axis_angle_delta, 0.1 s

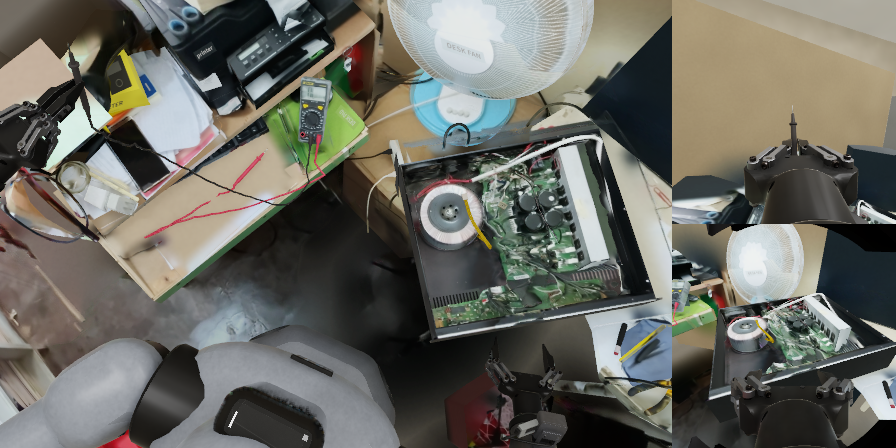R 304 -339 150, 79 18 -58, 25 -97 4, 90. L 312 423 593, 94 -32 6, -33 -93 17, 11. Camera 128 -28 1255, 22 10 -97, 40 -92 0

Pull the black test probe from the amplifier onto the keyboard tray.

left position: -1.3 3.8 1.9; rotation: -0.18 -0.55 0.82 5.1; gripper: 0.0
